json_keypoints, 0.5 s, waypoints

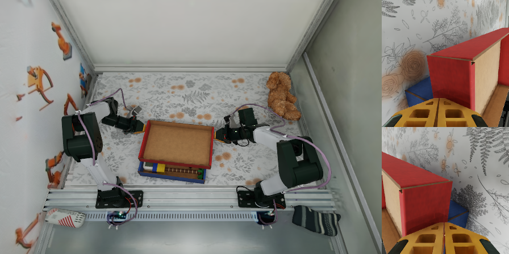R 268 -120 76, 17 77 -62, 2 -63 -78, 0. L 305 219 78, 0 -81 -59, -18 -58 79, 0. Camera -179 -1 946, 50 0 -87, 0 -100 0
{"right": {"points": [247.8, -212.0, 150.6, 267.8, -113.7, 84.1, 268.2, -126.3, 68.6]}, "left": {"points": [304.7, 315.5, 149.2, 303.2, 213.0, 86.1, 306.7, 224.7, 70.2]}}

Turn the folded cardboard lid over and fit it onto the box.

{"right": {"points": [245.3, -218.7, 159.9, 266.6, -120.4, 93.7, 267.1, -133.0, 78.2]}, "left": {"points": [307.7, 332.1, 155.5, 306.6, 231.1, 89.9, 310.2, 243.2, 74.4]}}
